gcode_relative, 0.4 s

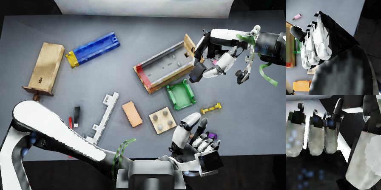R 445 -155 200, -53 83 -17, -83 -47 30, 33, tips 39 100 69, 40 43 77, 25 72 4, 39 72 -9, 55 69 -26. L 284 -139 218, 99 -3 -13, -12 -59 -80, 31, tips 30 -97 70, 31 -44 70, 17 -69 6, 32 -69 -7, 46 -70 -20. Camera 155 8 867, 29 2 -96, 0 -100 -2

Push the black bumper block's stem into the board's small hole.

T1 G91 G1 X34.9 Y2.7 Z-30.1 A-6.9 B-9.5 C2.3 S0.0
T2 G91 G1 X-0.6 Y-0.9 Z-0.7 A0.3 B0.2 C-0.2 S37.2
